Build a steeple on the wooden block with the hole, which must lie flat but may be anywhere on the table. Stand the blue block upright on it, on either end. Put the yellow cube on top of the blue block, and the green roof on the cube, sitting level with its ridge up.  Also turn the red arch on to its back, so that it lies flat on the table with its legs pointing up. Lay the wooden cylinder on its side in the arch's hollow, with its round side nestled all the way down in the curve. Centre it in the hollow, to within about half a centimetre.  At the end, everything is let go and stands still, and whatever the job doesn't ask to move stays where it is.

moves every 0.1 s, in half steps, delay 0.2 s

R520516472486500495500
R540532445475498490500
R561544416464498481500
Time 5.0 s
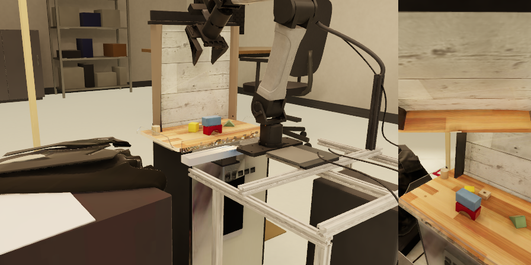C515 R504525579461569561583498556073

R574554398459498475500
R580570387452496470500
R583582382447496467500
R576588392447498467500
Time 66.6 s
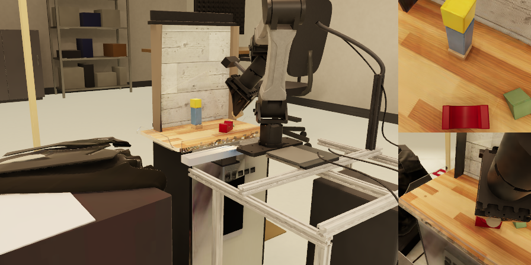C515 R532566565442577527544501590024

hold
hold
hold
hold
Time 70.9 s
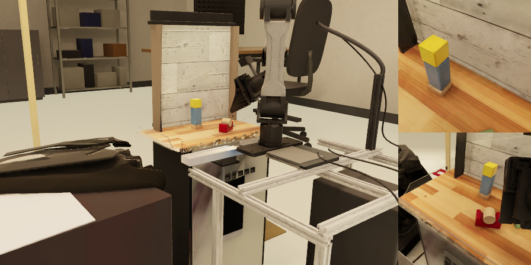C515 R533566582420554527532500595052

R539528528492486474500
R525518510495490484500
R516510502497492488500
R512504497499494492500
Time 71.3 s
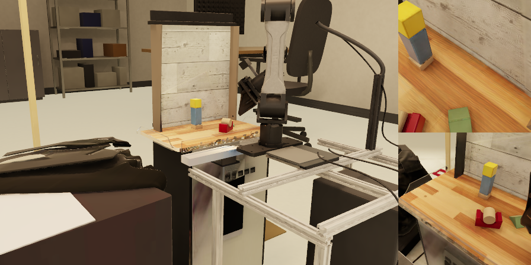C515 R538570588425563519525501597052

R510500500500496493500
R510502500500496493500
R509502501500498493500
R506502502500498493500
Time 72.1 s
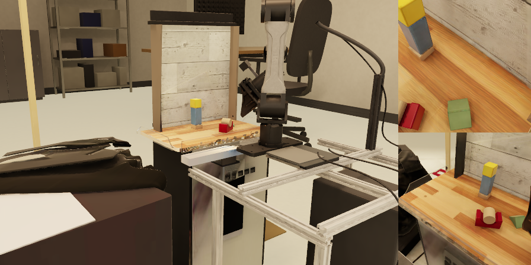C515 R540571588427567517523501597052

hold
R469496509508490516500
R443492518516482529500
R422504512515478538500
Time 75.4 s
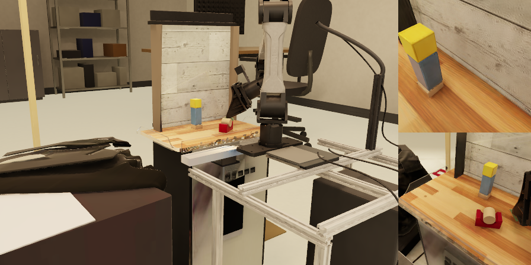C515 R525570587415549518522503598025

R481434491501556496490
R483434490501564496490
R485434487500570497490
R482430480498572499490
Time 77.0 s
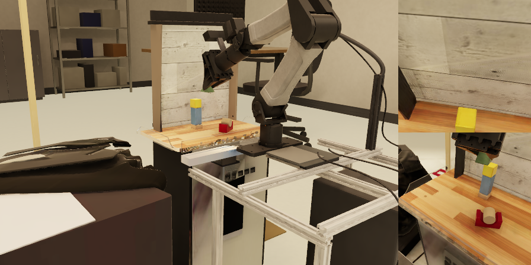C515 R507545570439549562572501570025

R507496500
R503498500
hold
hold
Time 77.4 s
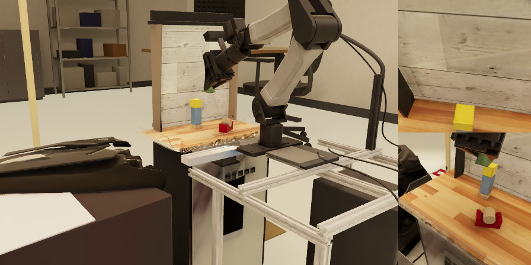C515 R508545570441550563573501568025

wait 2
R487488528505512504490
R474478556510524507490
R453482572511526508490
R435478579513522509490
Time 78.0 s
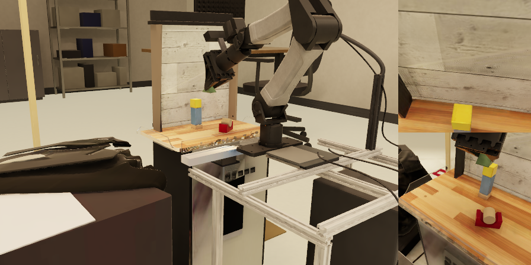C515 R507546571444551565576500565025

R439484570513516509490
R448492558511510508490
R465496541510506510490
R474500528509502509490
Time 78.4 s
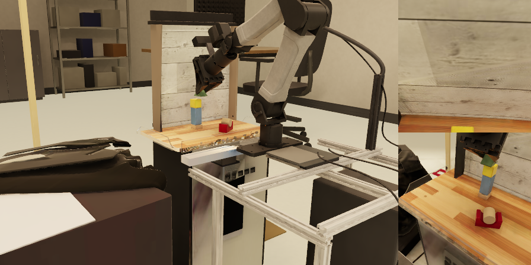C515 R500551579449552568580500560025

R482494521509502509490
R485498514508500506490
R491508506503500502490
R494512501
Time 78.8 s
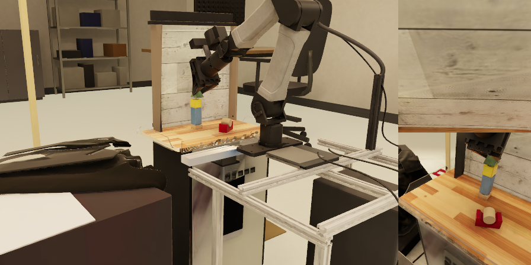C515 R498551581449549570581500559025

R494510501
R493506503
R492504504
R492502504
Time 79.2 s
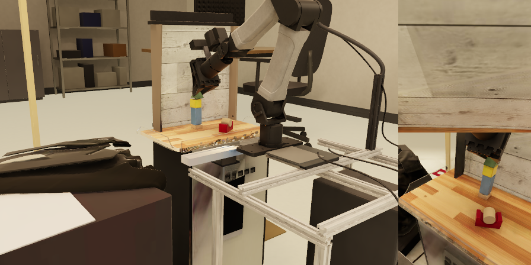C515 R498552581449550570581500559025

R492504504
R496502502
hold
hold
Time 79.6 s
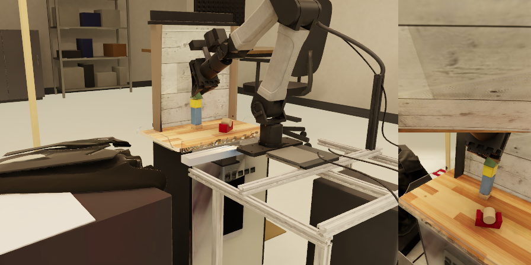C515 R497552581449549570581500559025

hold
hold
hold
R502496497498500499530
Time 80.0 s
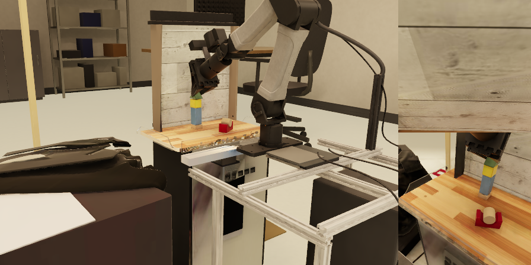C515 R497552582449549571581500559025

R504492495497500498530
R516492482494500495528
R530494470490500493508
R543494455489500492500
R551500443485498489500
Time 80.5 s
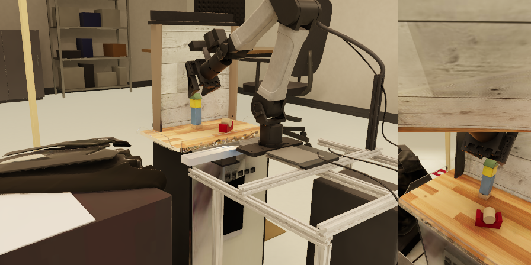C515 R498553580449551570581500559055

R554536443479498485500
R554570446472500480500
R543578455474498481500
R531564464479498485500
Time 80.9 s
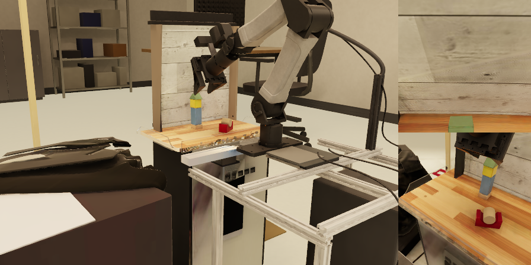C515 R504552574452555568582500558055

R518534479489498492500
R509516487495498494500
R509510491496498495500
R507508493496498495500
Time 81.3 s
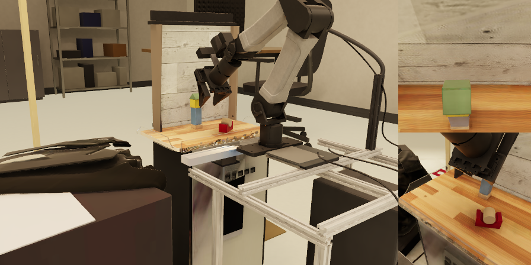C515 R507559570455562564582501557055

R507508493495498496500
R507508493495498496500
R507506493
R506504495
R502502497
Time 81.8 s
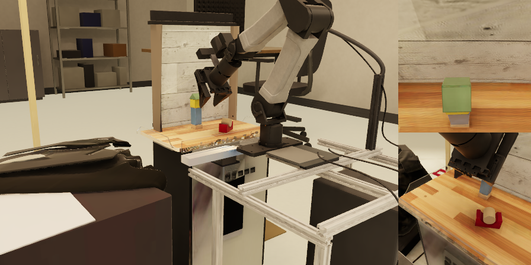C515 R508560570455563563582500558055

hold
hold
R499496502
R499496502
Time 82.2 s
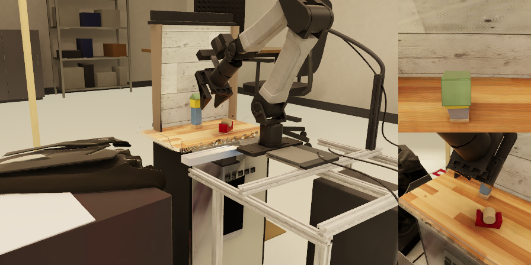C515 R508561569455565562581500558055

R498496503
R498496503
R499496502
R499496502
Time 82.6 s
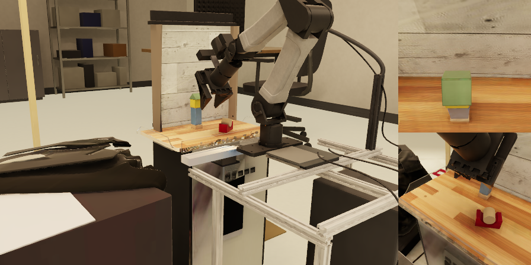C515 R508561569455565562581500558055

R499496502
R498496503
R499496502
R499496502
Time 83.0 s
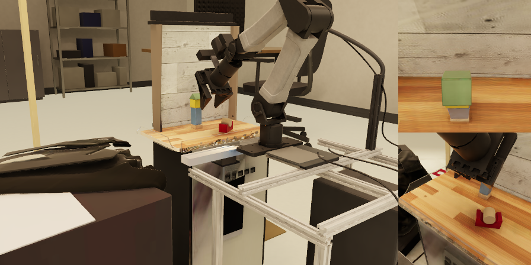C515 R508561569455565562581500558055

R499496502
R499496502
R499496502
R499496502
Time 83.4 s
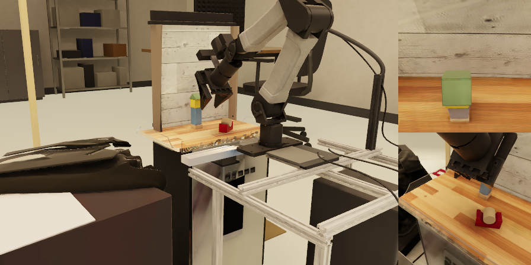C515 R508561569455565562581500558055

R499496502
R499496502
R499496502
done
